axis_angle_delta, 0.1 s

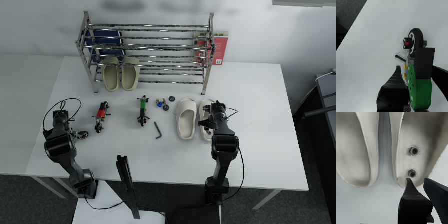R 311 -290 62, 0 0 -100, 2 -100 0, 27. L 212 454 62, -11 19 -98, 81 59 3, 60. Camera -349 -123 1351, 51 4 -86, 6 -100 -1

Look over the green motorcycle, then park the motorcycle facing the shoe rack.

right position: 0.0 0.0 0.0; gripper: 2.7
left position: 0.0 -0.3 3.0; rotation: -0.34 -0.93 -0.11 8.9; gripper: 6.0
